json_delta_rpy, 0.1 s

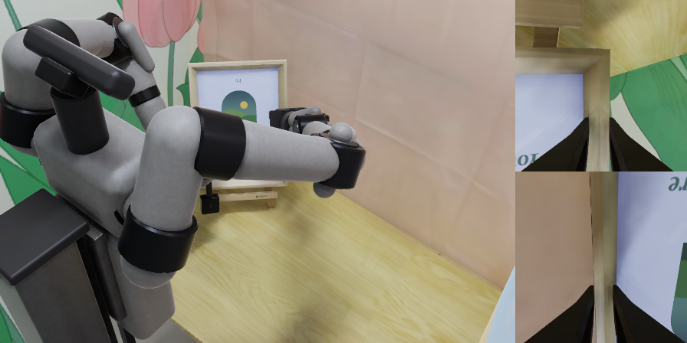R 544 76 224, 53 64 -55, -75 65 5, 15. L 359 194 131, 34 65 -68, -83 55 11, 16. Camera -323 -573 1097, 55 46 -69, 65 -76 0

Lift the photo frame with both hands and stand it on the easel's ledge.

{"right": {"position": {"x": 0.1, "y": 0.4, "z": -2.6}, "rotation": {"roll": -0.7, "pitch": 0.7, "yaw": -0.1}, "grip": 0.00}, "left": {"position": {"x": 0.4, "y": 0.2, "z": -1.9}, "rotation": {"roll": -0.7, "pitch": 0.3, "yaw": -0.1}, "grip": 0.00}}
